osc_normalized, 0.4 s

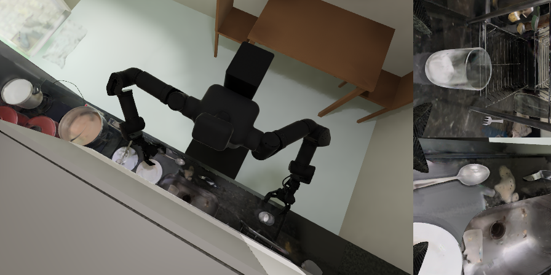R 275 -278 62, 15 52 -84, 98 -19 6, 95. L 231 501 64, 85 -7 -53, -9 -100 0, 94. Camera 280 71 1357, -22 -12 -97, -47 88 0

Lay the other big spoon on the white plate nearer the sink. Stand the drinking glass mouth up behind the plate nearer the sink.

[-0.124, 0.133, -0.038, -0.029, 0.044, 0.213, -1.00, 0.000, 0.000, 0.000, 0.000, 0.000, 0.000, -1.00]
